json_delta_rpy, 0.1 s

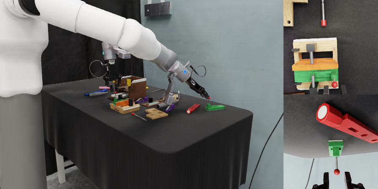R 671 -351 76, 70 -27 -66, 36 93 0, 25. L 368 -65 102, -1 -21 -98, -100 1 1, 20. Camera -209 -975 360, 61 75 -26, 77 -63 -1

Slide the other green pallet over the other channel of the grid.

{"right": {"position": {"x": 4.3, "y": -1.2, "z": -6.8}}}
